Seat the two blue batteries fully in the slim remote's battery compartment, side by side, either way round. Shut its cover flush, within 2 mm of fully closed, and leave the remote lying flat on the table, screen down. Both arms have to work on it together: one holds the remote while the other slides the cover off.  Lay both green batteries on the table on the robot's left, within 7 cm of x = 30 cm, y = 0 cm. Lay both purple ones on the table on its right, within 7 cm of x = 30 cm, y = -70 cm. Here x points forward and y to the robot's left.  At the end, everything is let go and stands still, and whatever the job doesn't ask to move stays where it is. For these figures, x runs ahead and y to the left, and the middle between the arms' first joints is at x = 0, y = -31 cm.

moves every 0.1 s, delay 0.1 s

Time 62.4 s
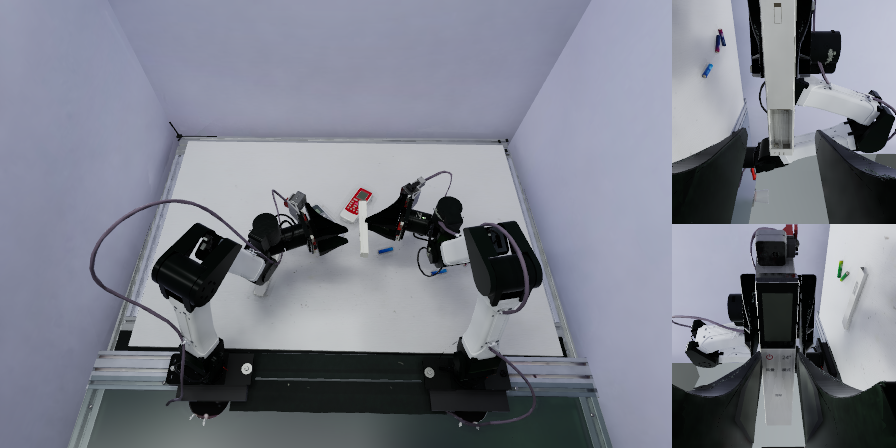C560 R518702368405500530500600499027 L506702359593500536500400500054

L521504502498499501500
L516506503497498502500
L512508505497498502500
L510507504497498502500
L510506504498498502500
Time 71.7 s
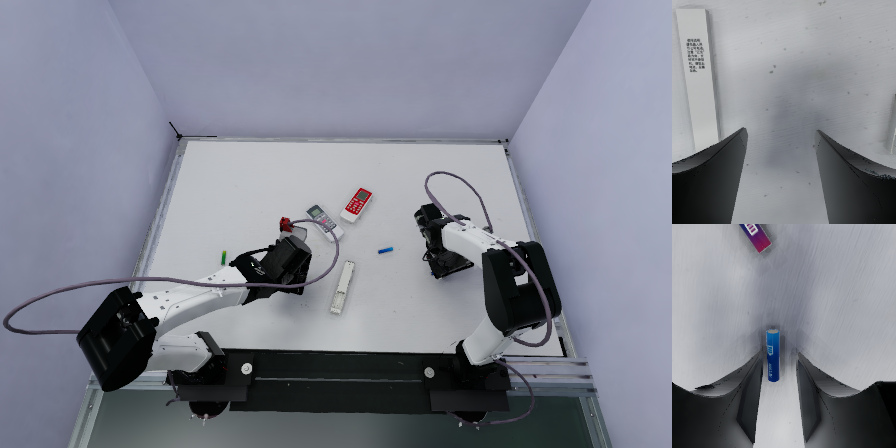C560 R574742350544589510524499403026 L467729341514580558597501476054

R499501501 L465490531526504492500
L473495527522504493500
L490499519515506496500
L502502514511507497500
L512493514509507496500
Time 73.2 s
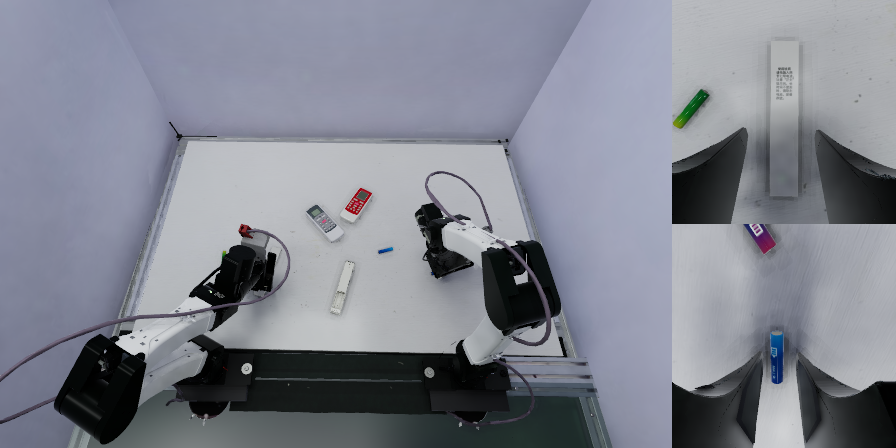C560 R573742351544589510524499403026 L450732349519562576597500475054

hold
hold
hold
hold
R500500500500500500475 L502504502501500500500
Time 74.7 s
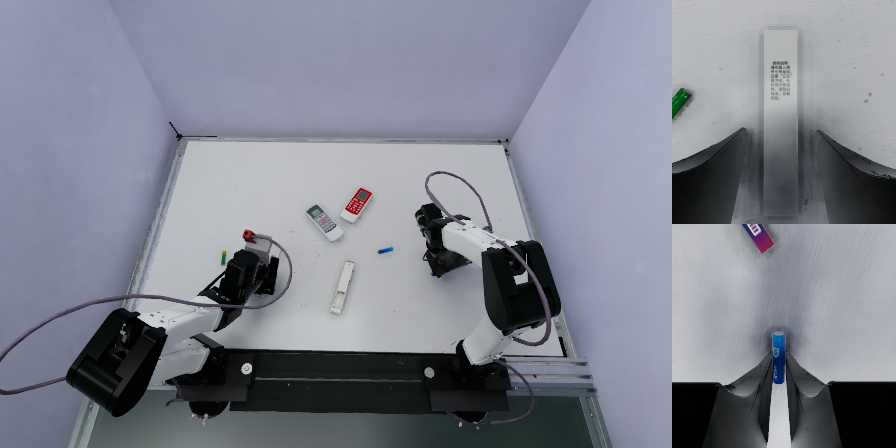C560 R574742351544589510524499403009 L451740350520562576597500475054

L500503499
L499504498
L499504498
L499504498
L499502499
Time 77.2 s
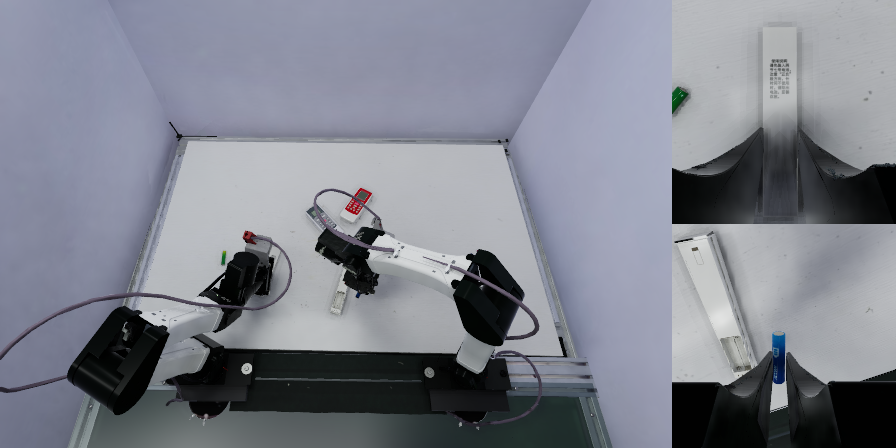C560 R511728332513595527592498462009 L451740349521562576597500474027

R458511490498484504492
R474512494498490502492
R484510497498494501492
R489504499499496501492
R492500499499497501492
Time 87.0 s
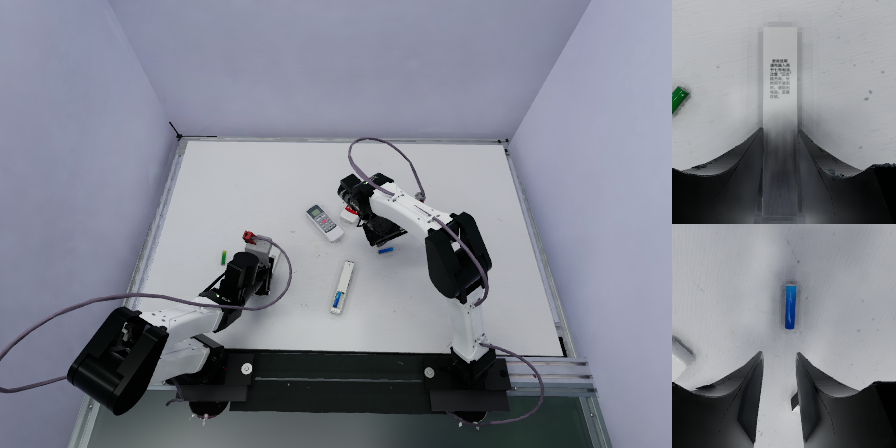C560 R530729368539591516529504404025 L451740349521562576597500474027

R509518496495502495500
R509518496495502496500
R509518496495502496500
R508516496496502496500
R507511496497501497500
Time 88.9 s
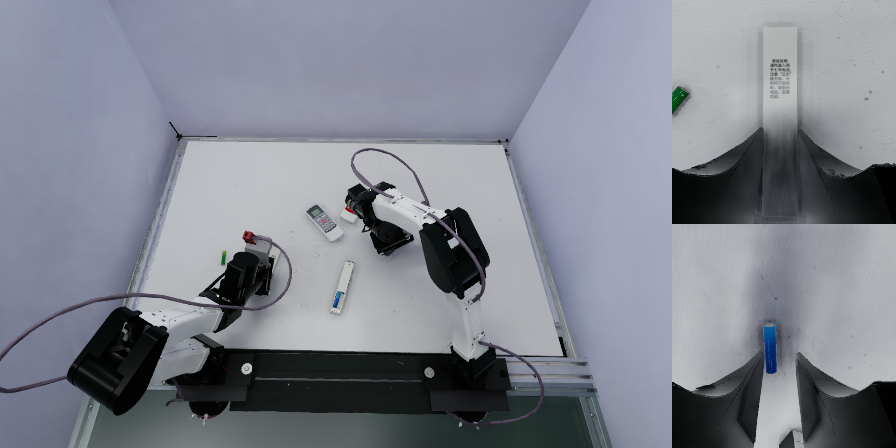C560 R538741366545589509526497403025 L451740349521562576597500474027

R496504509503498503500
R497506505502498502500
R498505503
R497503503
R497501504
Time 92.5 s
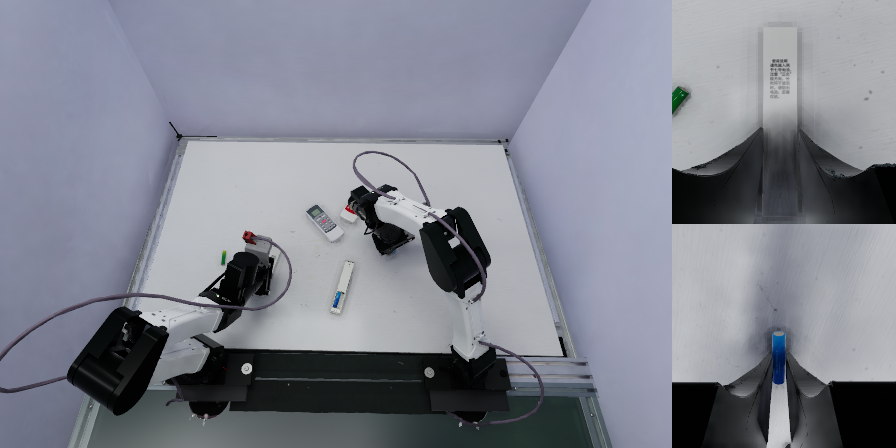C560 R539740367545589509529495404009 L451740349521562576597500474027

R460443475500471509491
R447456452497459510491
R441471436494452510491
R444487429492450508491
R445495433492451509491
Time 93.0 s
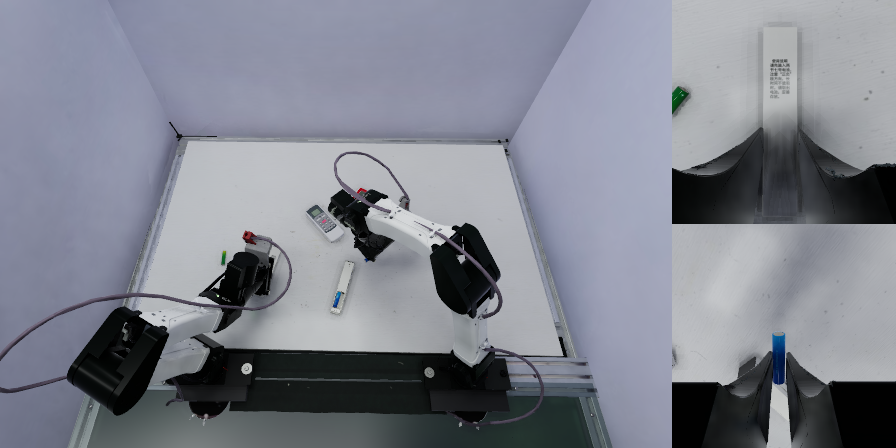C560 R522729350531592523568495427009 L451740349521562576597500474027

R449497445494457510491
R452496453496462511491
R460496464497470510491
R466498470498475509491
R478499481498484507491
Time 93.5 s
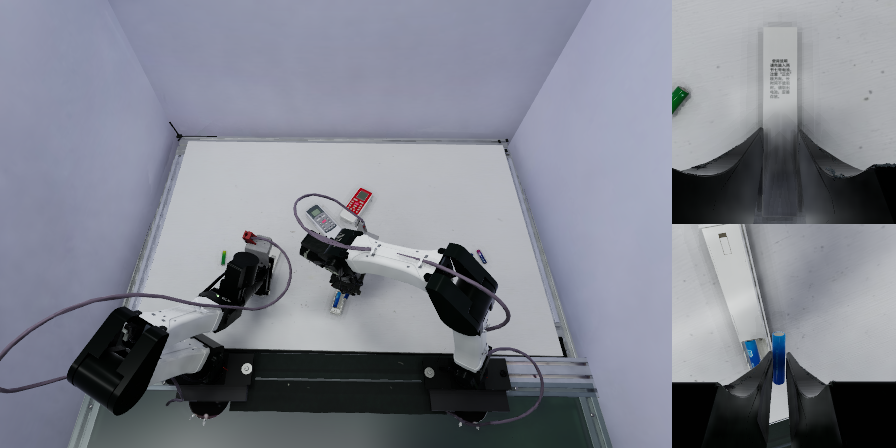C560 R507733333516595526592495461009 L451740349521562576597500474027

R487502487498489505491
R492499493499494505491
R493496495499496504491
R493494497499497504491
R493492497499497504491
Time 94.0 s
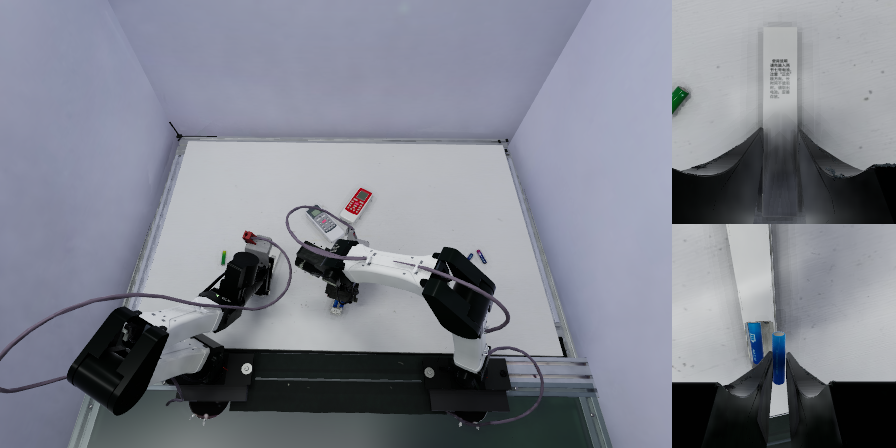C560 R505735329513596526595496469009 L451740349521562576597500474027

R493492497500497504491
R493492497500497504491
R494492498500498504491
R495492498500498504491
R496492499500499503491
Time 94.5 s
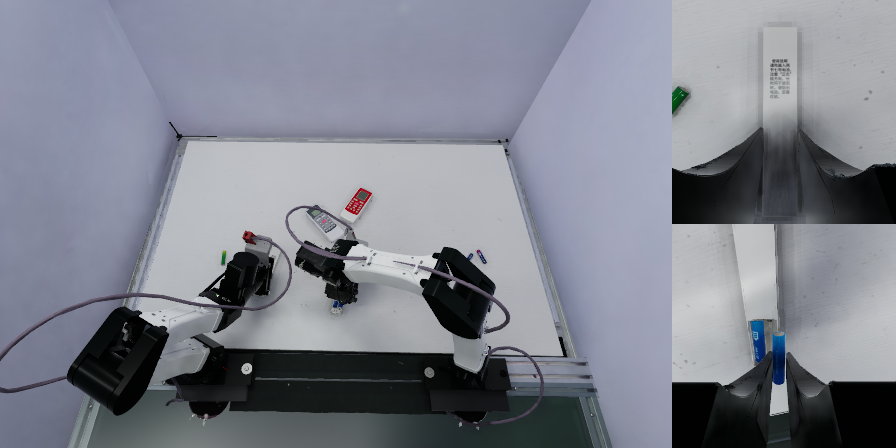C560 R504735329511596525596497471009 L451740349521562576597500474027

R497493500
R499496500
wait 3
R499504501
R499508501
R499511501
R499514501500499500491
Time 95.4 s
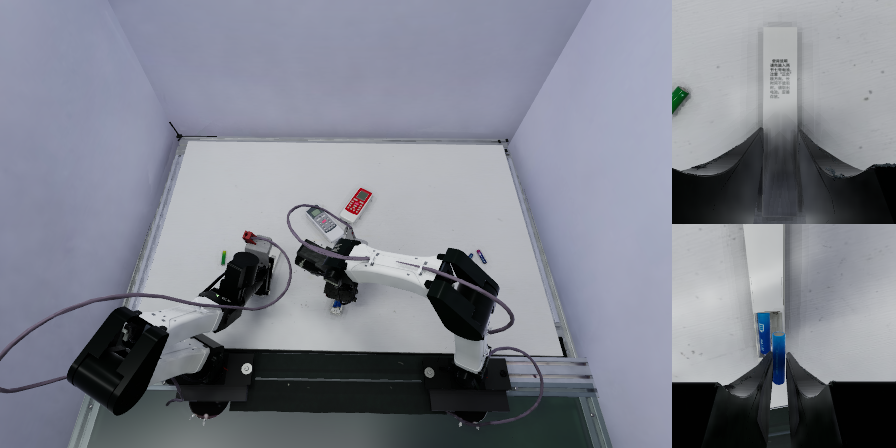C560 R503733329507596526596500472009 L451740349521562576597500474027

R501516500
R502518499
R502516499
R502514499
R503513500
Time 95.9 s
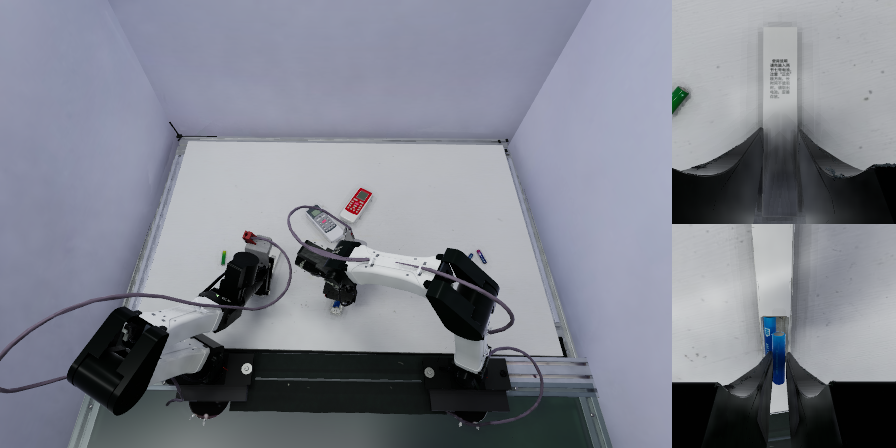C560 R502735330505596527596502472009 L451740349521562576597500474027

R504513500499500497491
R504513502499500497491
R504512503499500497491
R504511505499500497491
R504510506499500497491
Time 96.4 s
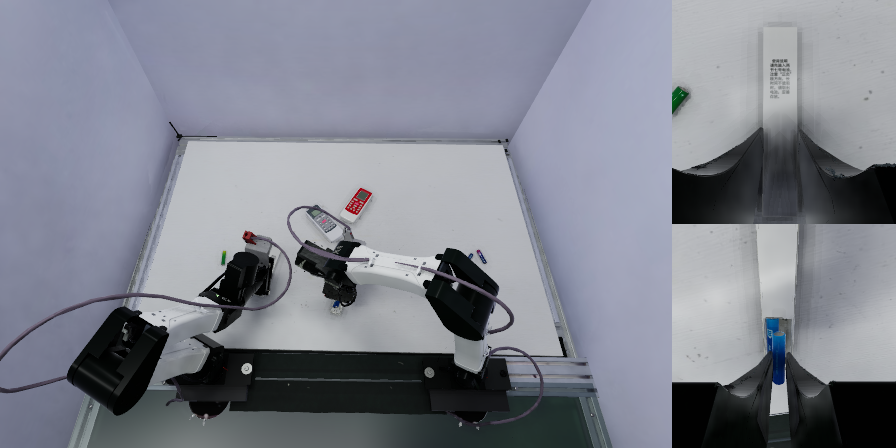C560 R502735330505596527596502473009 L451740349521562576597500474027

R504510506499501497491
R504509505499501497491
R504509505499502497491
R503508505499502498491
R503508505
R503507505
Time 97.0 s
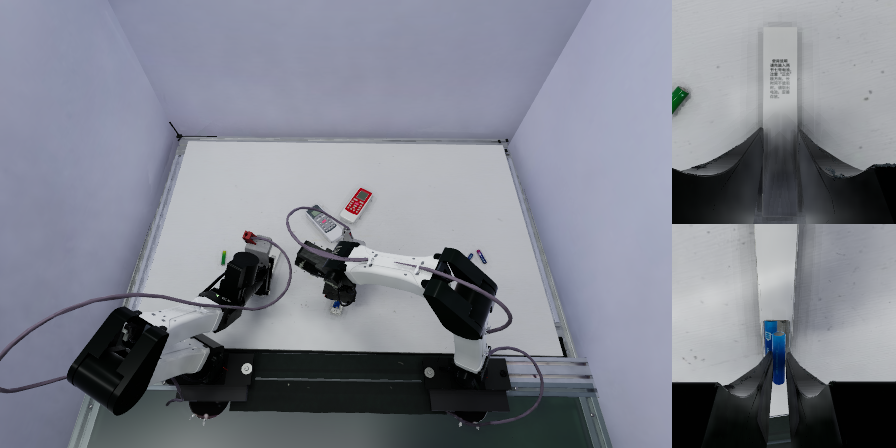C560 R502736330506596527597501474009 L451740349521562576597500474027

R503506505
R501503503
R499500502
R499500502
R499500502
R499500502
R499500502
R499500501
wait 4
R499500501500500500514
hold
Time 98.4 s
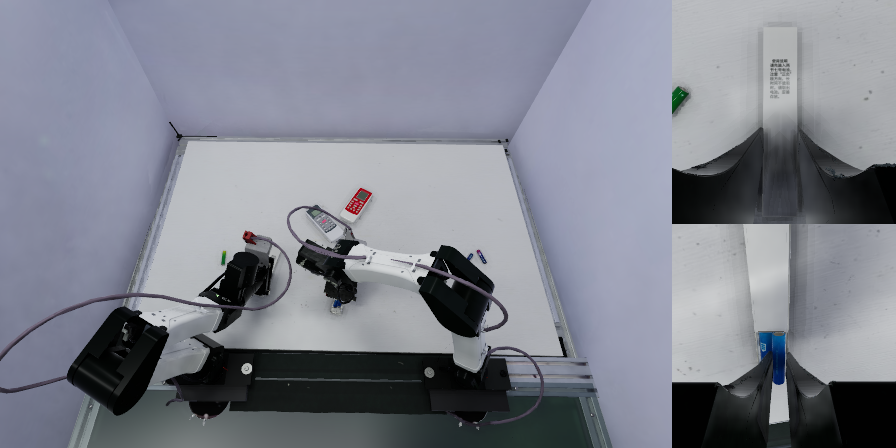C560 R503738331508596525596499473010 L451740349521562576597500474027

hold
R501500500500500499491
R501500499500500499490
R501500499500500499493
R503500498
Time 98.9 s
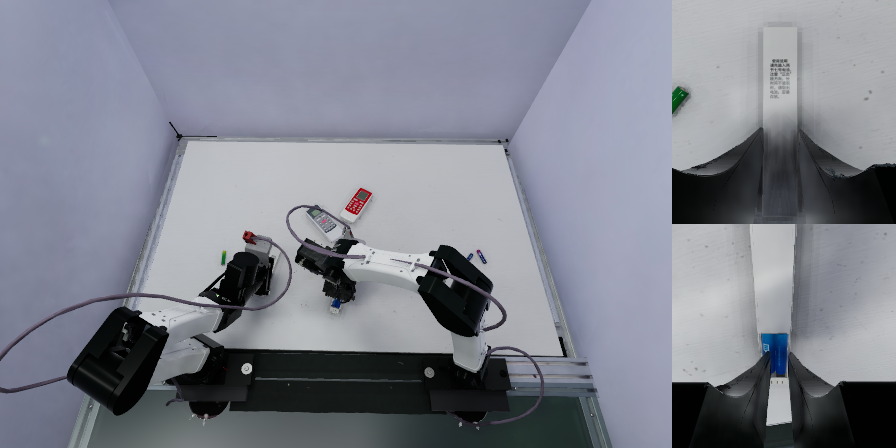C560 R502738332507596526596500472013 L451740349521562576597500474027

R503500498
R503500498
R504498498
R504495497
R503493498
R502490499
R501490499
R500492500
R501494500
R501494500
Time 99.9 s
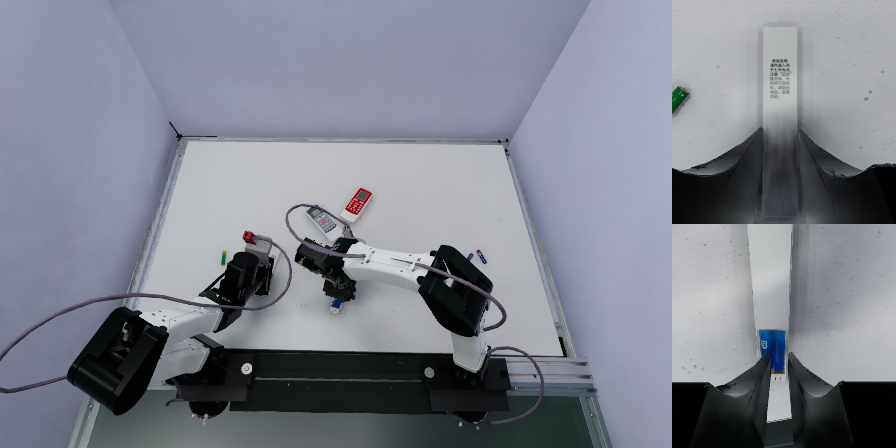C560 R502737331508596525596499472013 L451740349521562576597500474027

R500494500
R500494500
R500495500
R500495500
R500496500
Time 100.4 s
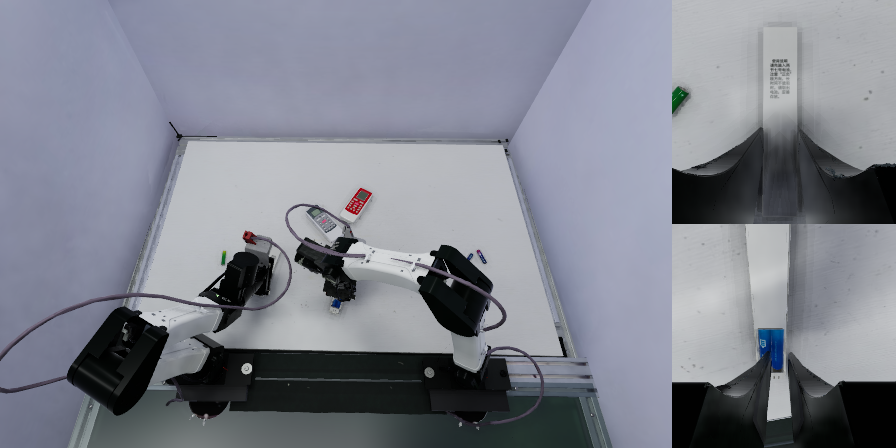C560 R503736331509596525596498472013 L451740349521562576597500474027

R499496500
R499496501
R499496501
R499496501
R499496501
R499497500
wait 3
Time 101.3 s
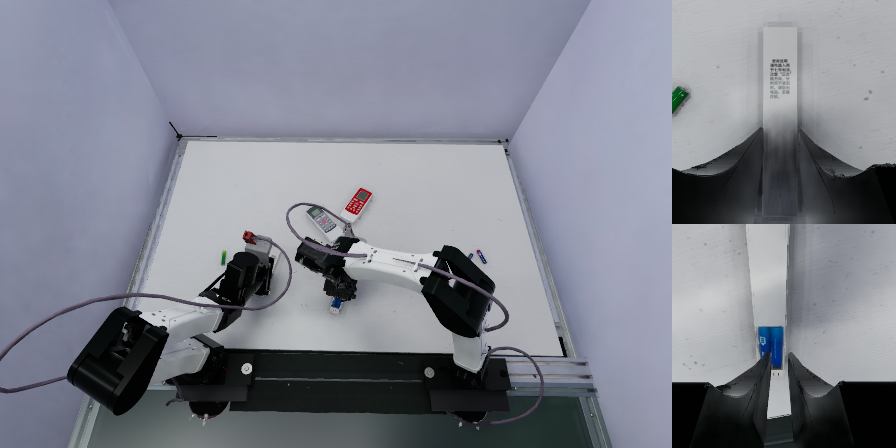C560 R503735331508596526596499472013 L451740349521562576597500474027

hold
R503493497499499499500 L497500494496499502490
R506484495497498498500 L493499487492498504490
R504476498495496500500 L497481491495495501490
R501471501493494502500 L501465498499493497490
R509481515487494503500 L522460499502493492490
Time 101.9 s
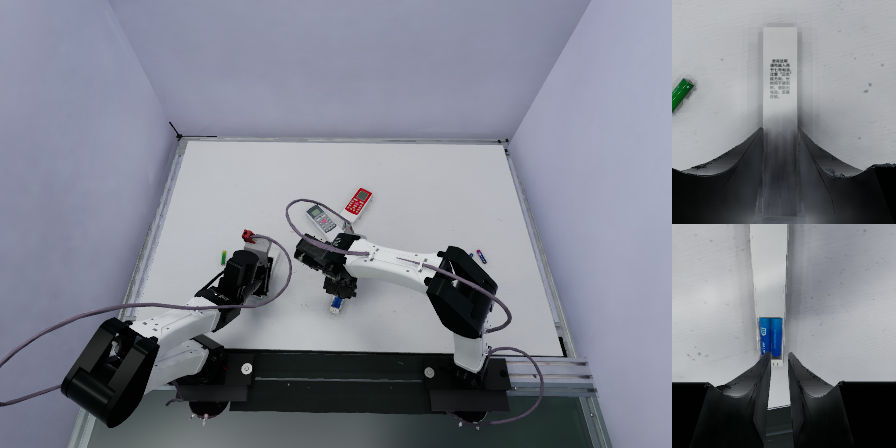C560 R503730331508596525597499474013 L451737348519564574597500475027

R519493529480496503500 L540464495502494489490
R527505546476499503500 L559483482498498488490
R529514554473500503500 L566495477495499488490
R520524552476499504500 L562502478495498490490
R512526546479498506500 L557502483497497491490
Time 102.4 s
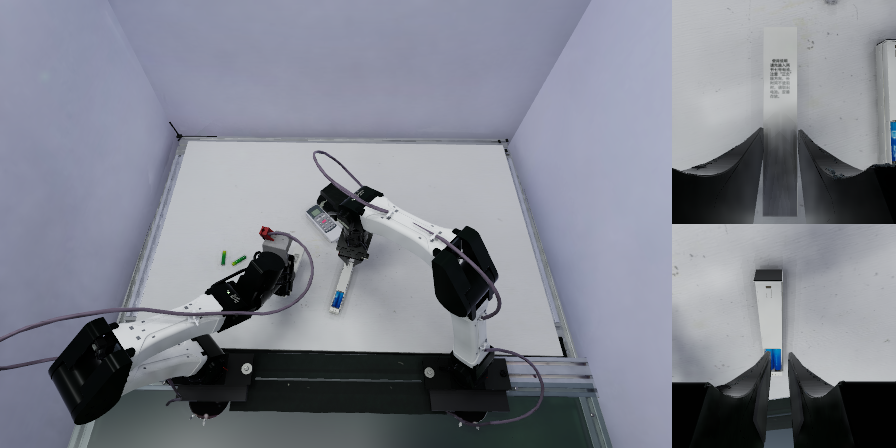C560 R510724352503599511595501469013 L472727342531561573594488470027

R504530527484497506500 L546501489500495493490
R499533514487497506500 L540500494502495493490
R498539496489497504500 L530498499502495495490
R496541489490497503500 L522497501503495495490
R497540488492498502500 L514494504503495496490
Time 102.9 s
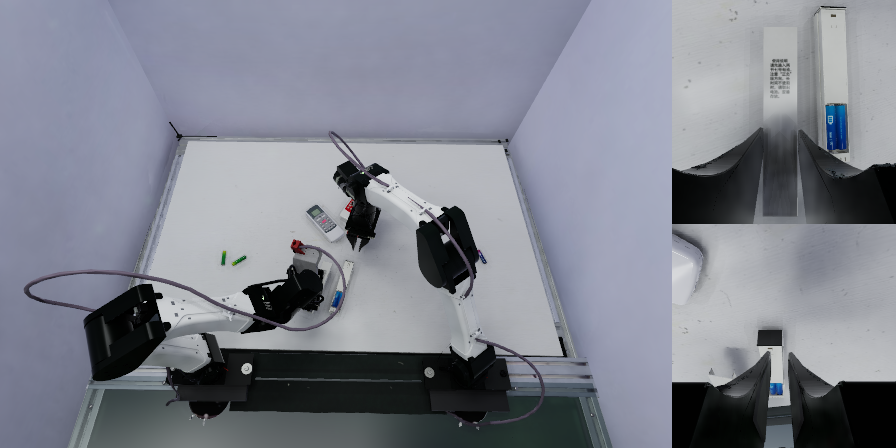C560 R514732364499600499595501469013 L487732335534564568593484468027

R499540486492498501500 L508493505504496496490
R498534488493499501500 L505493506503496497490
R497527490493499502500 L505493506503497497490
R496522492494499502500 L504493505503497497490
R496521491494499502500 L504494505503497497490
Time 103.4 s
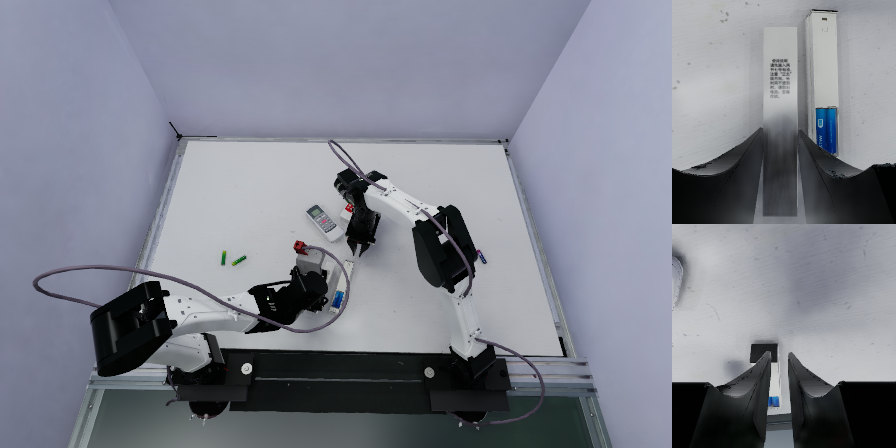C560 R514737363499600497595500469013 L489731335534563569594483469027

R497521491494499501500 L504494505503497498490
R497521491493499501500 L503496503502498498490
R499519491494499501500 L502498502
R499512493496499501500
R499504496
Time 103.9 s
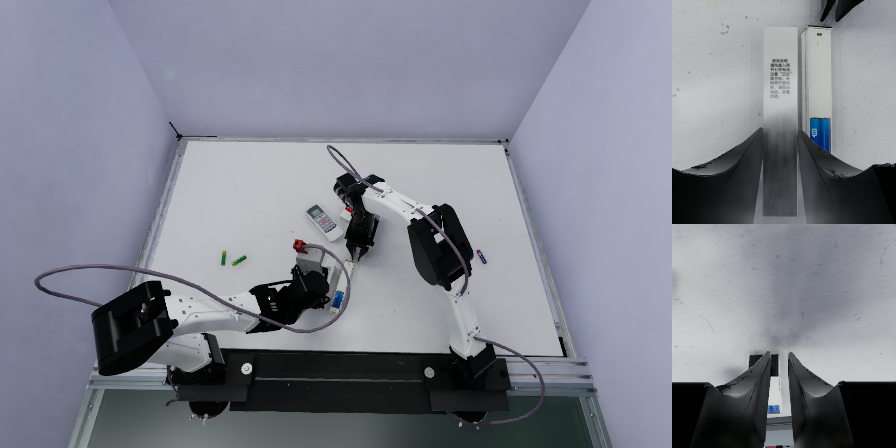C560 R514742361499600493595499470013 L491730336534561572594481471027

R498497501 L499502499
R499497502 L499502499
R500497501 L499502499
R500497501 L499502499
R500497501 L499502499
R500497501 L499502499
R500497501 L499502499
R500497501 L499501499
R500497501 L499501499
R500497501 L499501499
R500497501 L506501496
R500497501 L513501494
R500497501 L520501492
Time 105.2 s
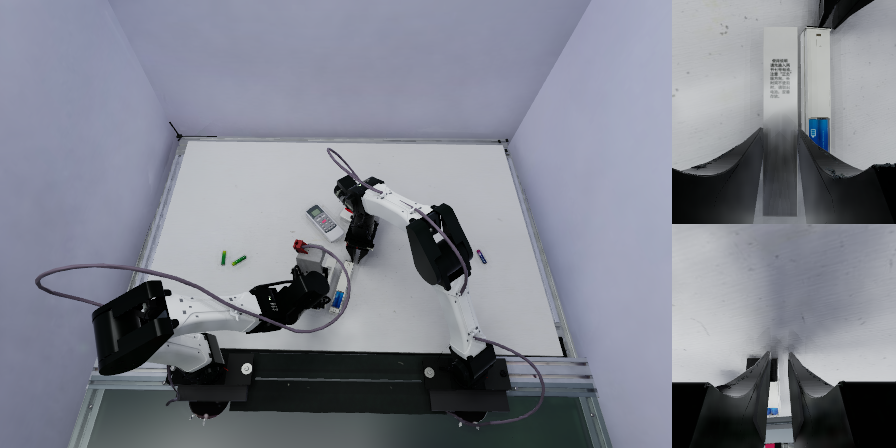C560 R513743360498600492595500470013 L492731335534561571594482471027

R500497501 L524497493500498500490
R500498501 L518497496501497500490
R500498502 L510498499501496500490
R500498502 L502502501501496501490
R500498502 L499504502501497501490
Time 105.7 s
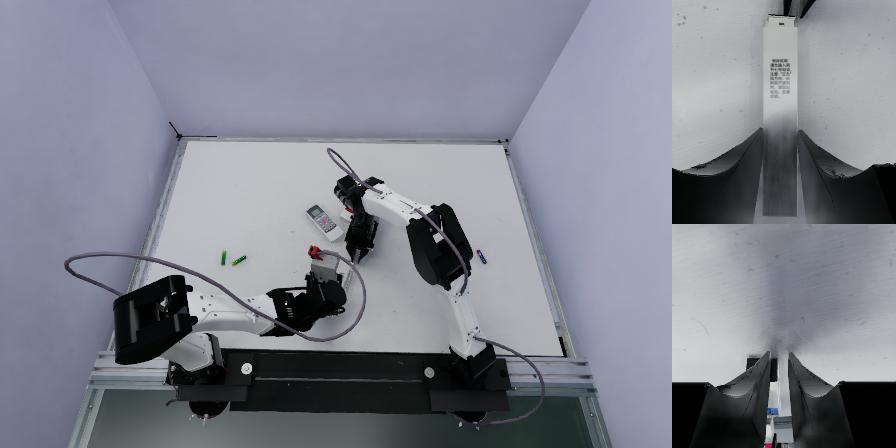C560 R513743360498600492595500470013 L499731333535561571594481470027

R500498501 L500507502
R499498501 L501509502
R499498502 L501510502
R500498501 L500511502
R500498502 L498508501
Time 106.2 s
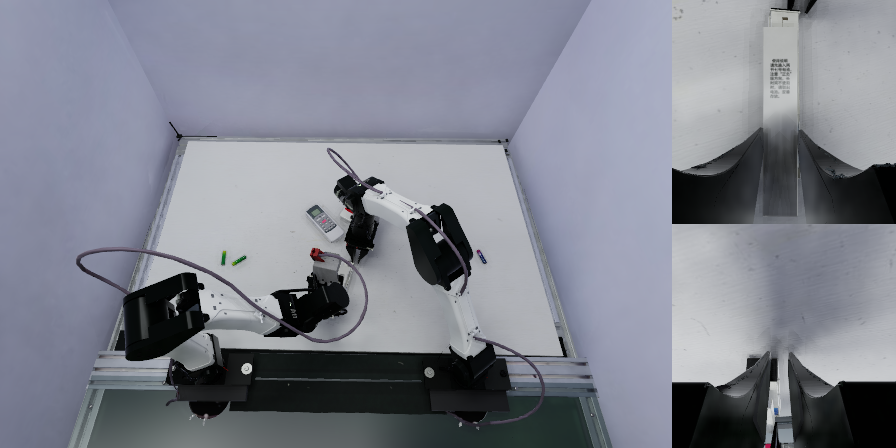C560 R513743360498600492595500470013 L500734333534561571594482471027

L496506500
L495504500
L495504500
L494505499
L495504499
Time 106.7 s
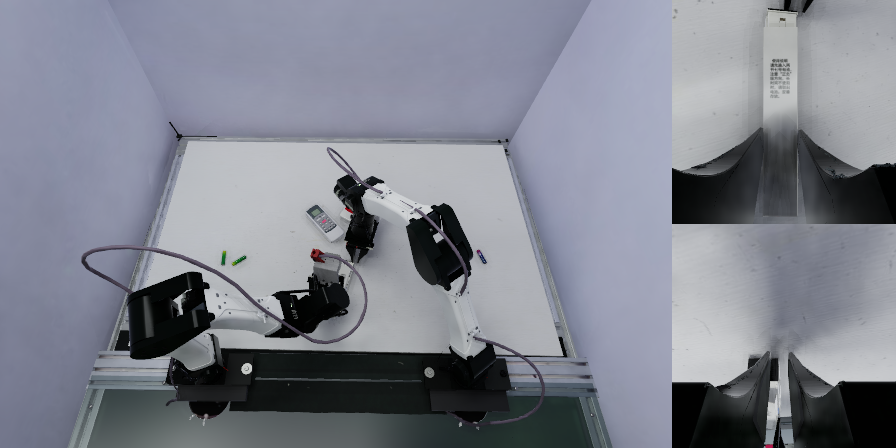C560 R513743360498600492595500470013 L500735333534561572594481471027

L497502500
hold
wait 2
L502501499
L505501498
L508501498
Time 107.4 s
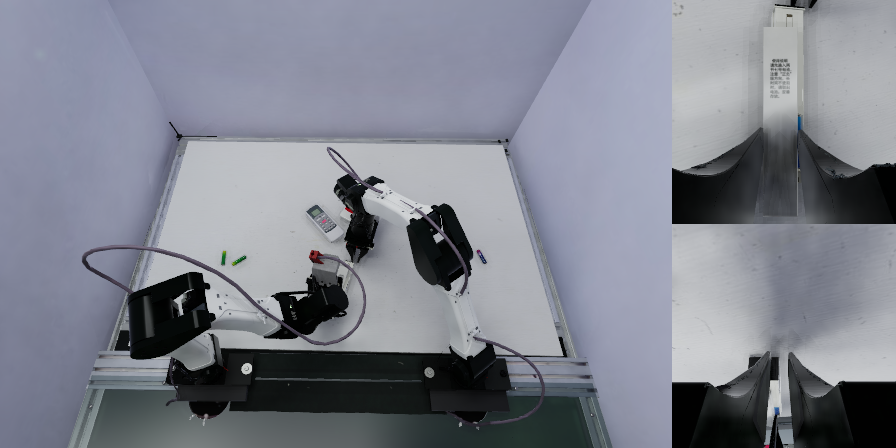C560 R513742361498600492595500470013 L499736333533560572594482472027

L511499497
L512500497
L512501496
L511502496498501503490
L510504496499501505490
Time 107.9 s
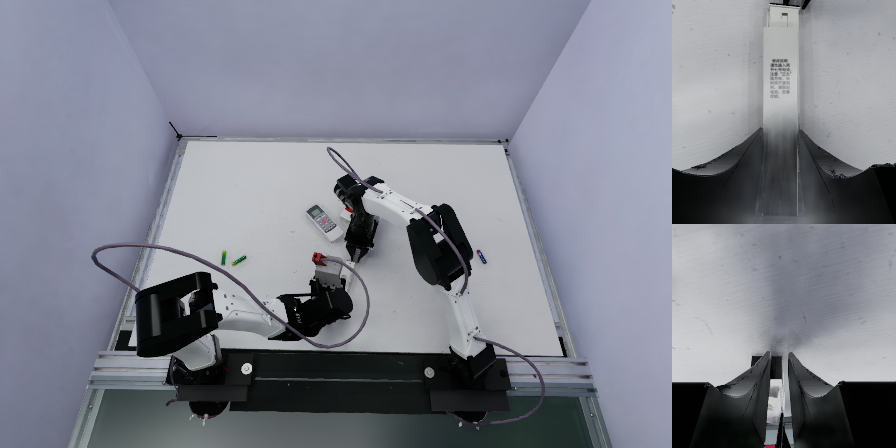C560 R513742361498600492595500470013 L501736333533559574594482473027

L508504496500501510490
L504505496501501515490
L501505499501501516490
L500505500501501517490
L498504506501501513490
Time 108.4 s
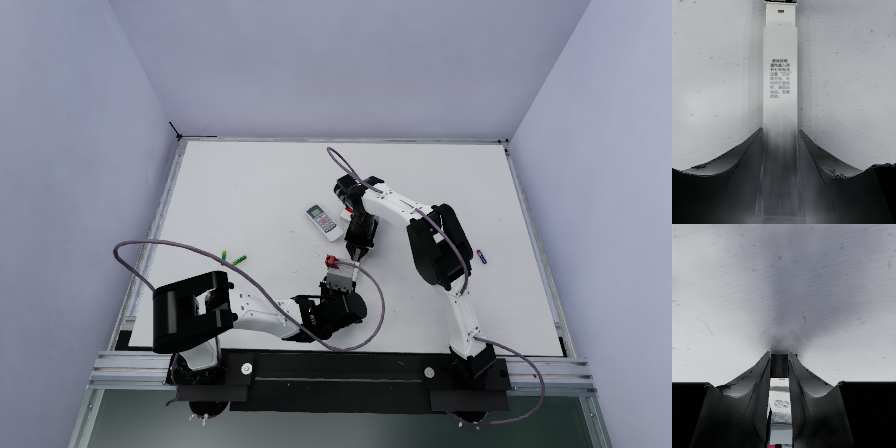C560 R513742361498600493595500470013 L506737332527560575596491473027

L499503510500501510490
L499501513500501507490
L501501515499502506490
L501501517498502505490
L503501516498502505490
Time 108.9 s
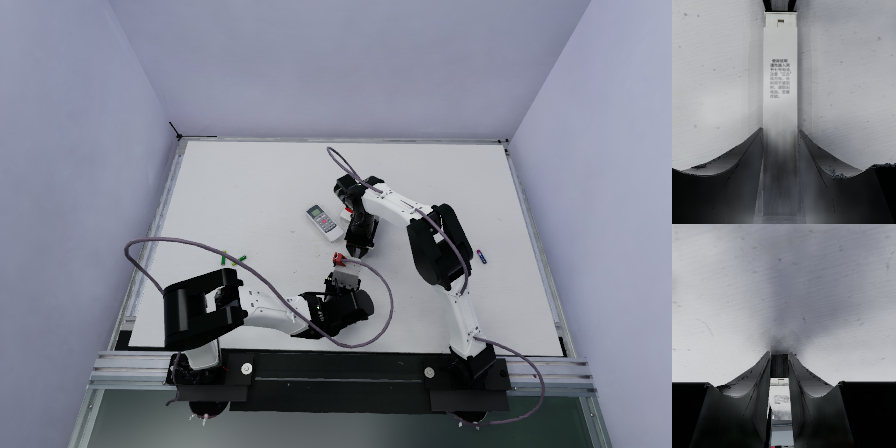C560 R513742361498600493595500470013 L506737335523560577596497473027

L505501514498503504490
R500500497 L506501514498503503490
R500500496 L505501511498502502490
R500500495 L504501509
R500501494497500500500 L504501507
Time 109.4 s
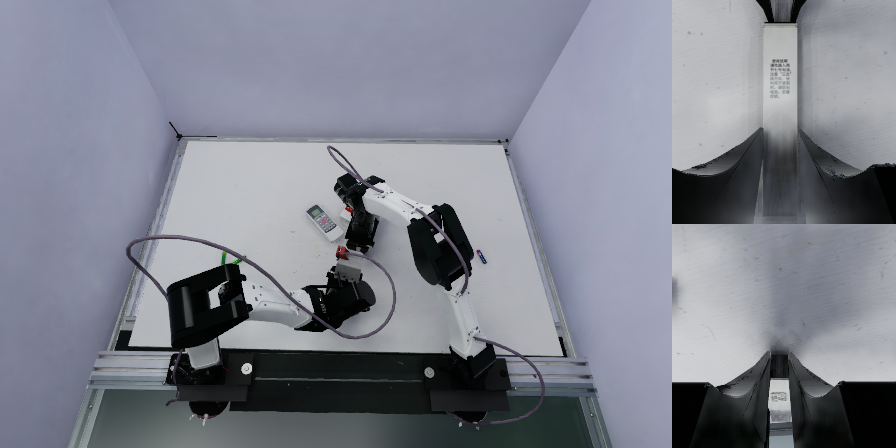C560 R514742362498600495595500470013 L507737339522560576596499472027

R500501494 L503501505
R500501495 L502501501
R500501495 L501500496
R500501495 L500500492
R500501495 L498500488
R500501495 L498500489
R500501495 L497500491
R499501498 L496500493
L496500494
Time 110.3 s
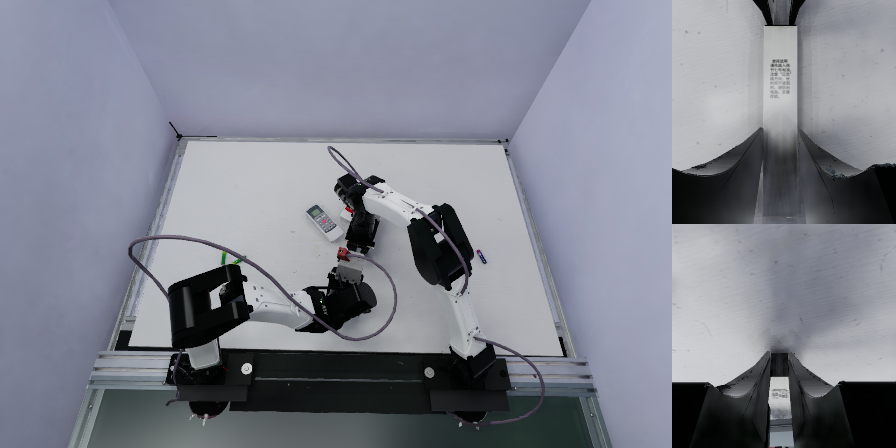C560 R514742361498600494595500470013 L507737338523560577596500472027

L495500495
L496500495
L496500496
R500502502 L497500497
R501502503 L497501498
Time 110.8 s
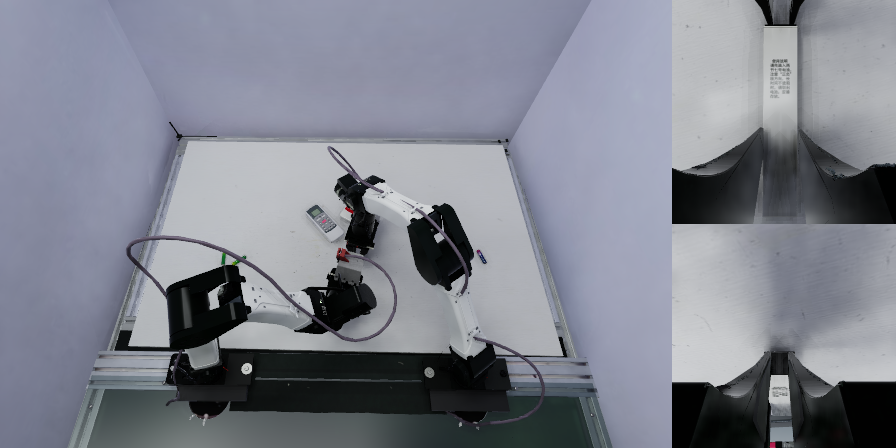C560 R513742360497600491595500470013 L506737337522561576596500472027

R502502504 L498501499
R502502504
R502502505
R502503505
R504500507501500499527 L500501500500500501540
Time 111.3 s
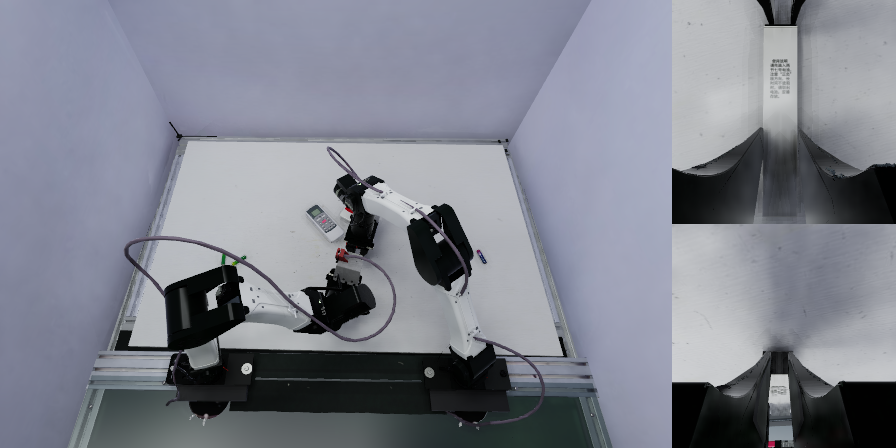C560 R513742360497600491596500470013 L506737337522561576596500472027

R507498510500500498527 L500501500500500501540
R510493510498500497519 L500501500500500500537
R514491508496500496500 L502499501
R516479507496500496500 L498495500500500502500
R516467507497500497500 L494490499499500504500
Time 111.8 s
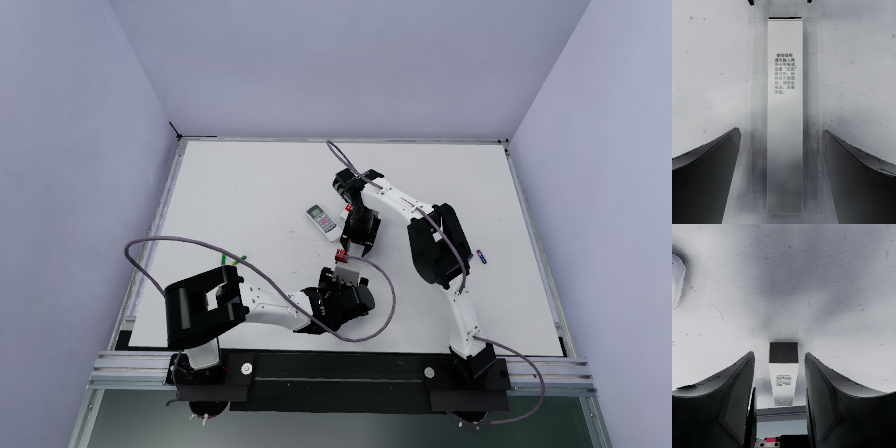C560 R513738362498600491596500470039 L505738336521563575596501472065

R511459510499500498500 L496475500
R508458512501499499500 L502458501500500499500
R508469510501499499500 L511447504502500495500
R509482507500500498500 L514445505503500493500
R511497503498500497500 L511458504502500495500
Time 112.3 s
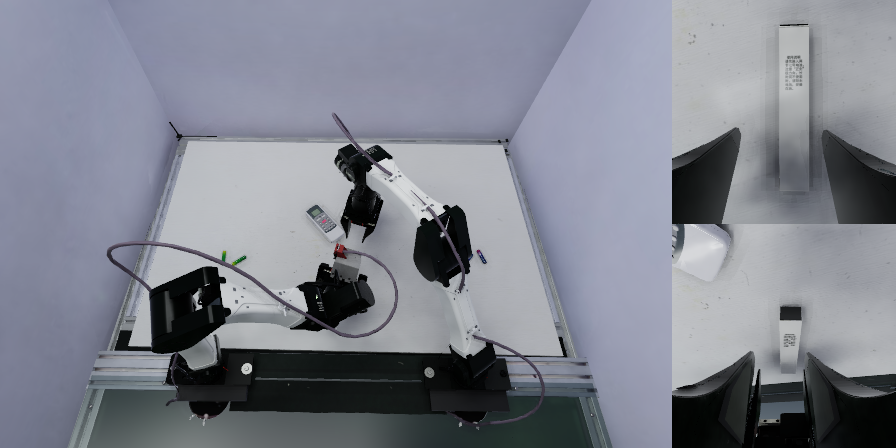C560 R512720367495600494595503470039 L504728336521563575596502472065

R510504503498500497500 L508470504501500497500
R509507504 L505480503
R508506506 L506484503
R507506507 L507485503502500497500
R507506507 L509485503502500496500
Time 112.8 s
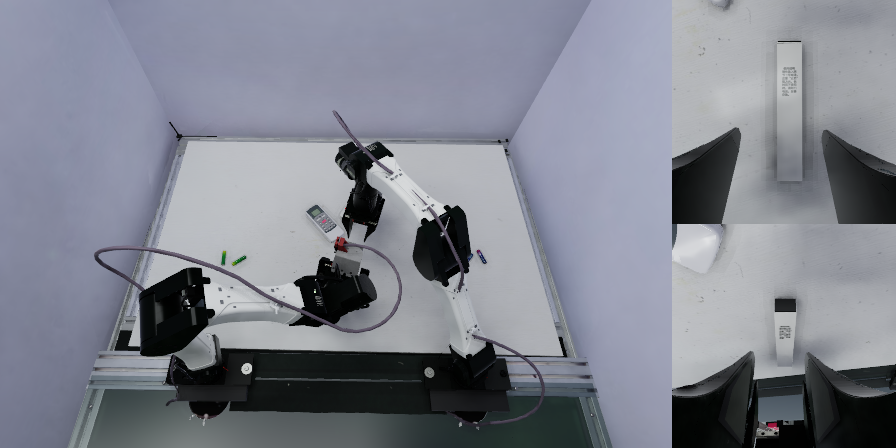C560 R513720366496600492596501470039 L504724336520564574596503471065

R506505507 L510484504502500496500
R504504505 L509484504502500496500
R501502503 L508486504502500496500
R500501502 L505490502502500497500
L502496501
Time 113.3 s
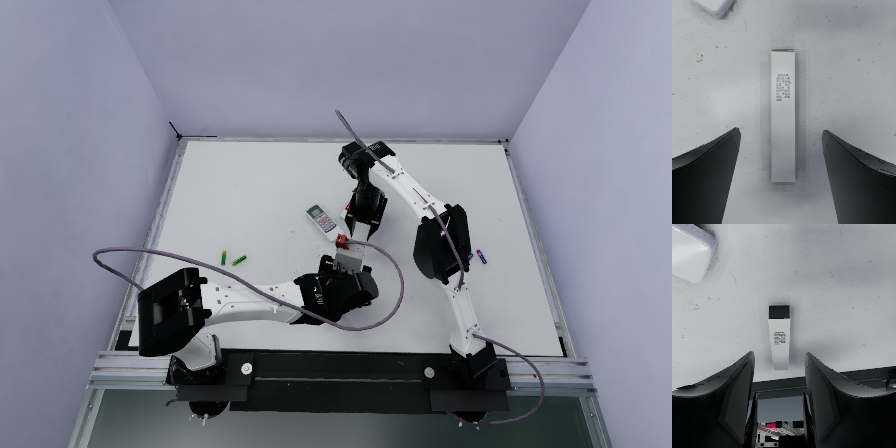C560 R515721367498600492595500470039 L506721336522563575596500471065

L501499501
hold
hold
hold
hold
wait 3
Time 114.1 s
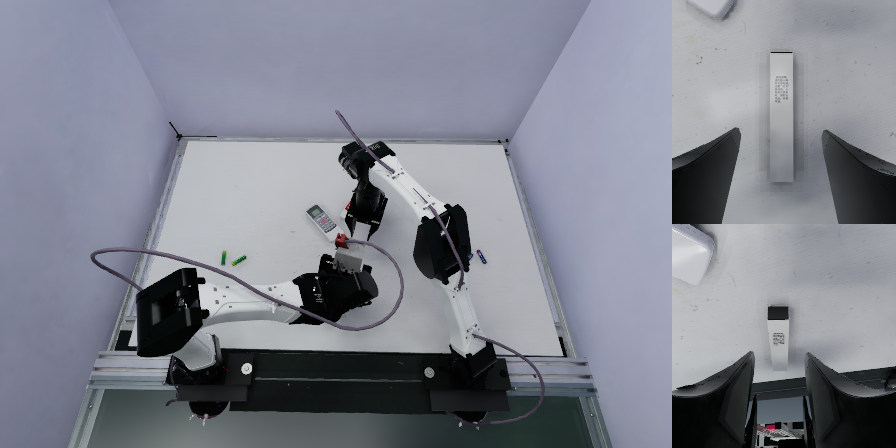C560 R516721367498600492596499470039 L506720336523562575596499471065

hold
hold
hold
hold
hold
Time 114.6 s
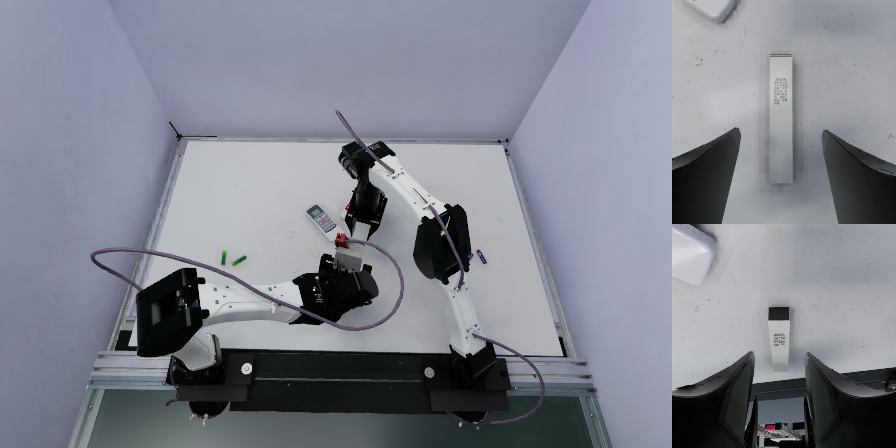C560 R515721368498600492596500470039 L506720337523561576596499472065

hold
hold
hold
hold
hold
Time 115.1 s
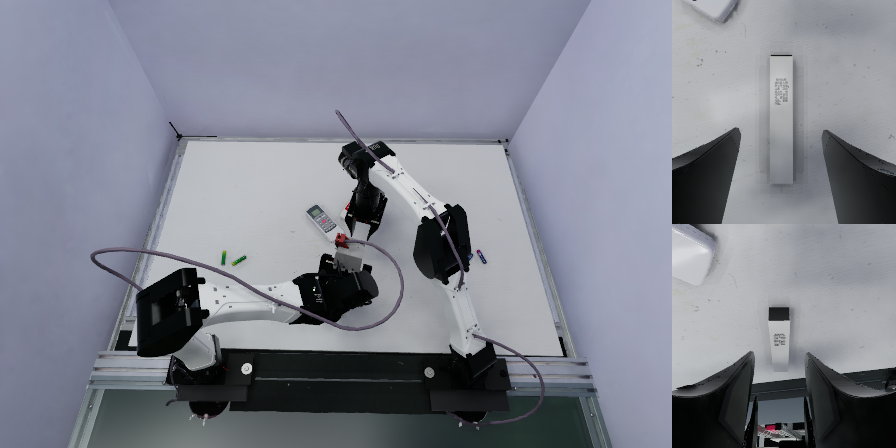C560 R515721368498600492596500470039 L506720337523561576596499472065

hold
hold
hold
hold
hold
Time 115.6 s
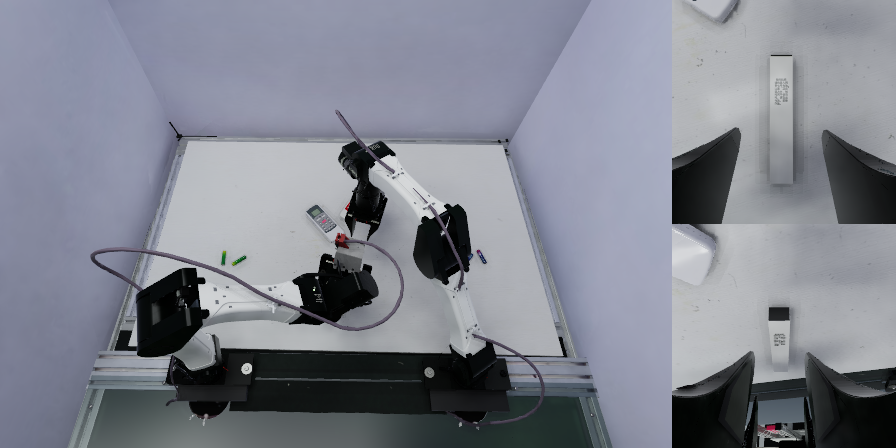C560 R515721368498600492596500470039 L506720337523561576596499472065

done
